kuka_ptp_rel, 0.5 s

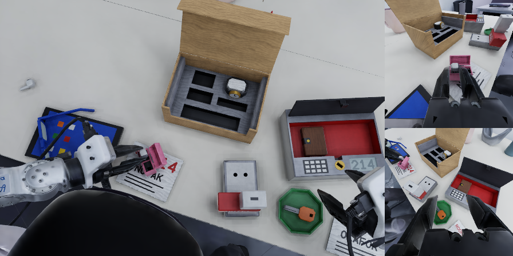R joints 7 -73 -25 -18 47 35 55, 249 -218 129, 48 62 -62, 78 -62 -2, 51. L joints -25 87 -78 -22 -47 -35 8, 208 105 48, 63 -69 -37, -74 -67 0, 15. Camera 96 -36 669, 29 10 -95, 33 -94 0

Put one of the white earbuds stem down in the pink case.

R: GRIP(50.7)
L: PTP_REL {A1 -0.27, A2 -0.20, A3 0.05, A4 0.14, A5 0.09, A6 0.30, A7 -0.08}
L: GRIP(29.9)
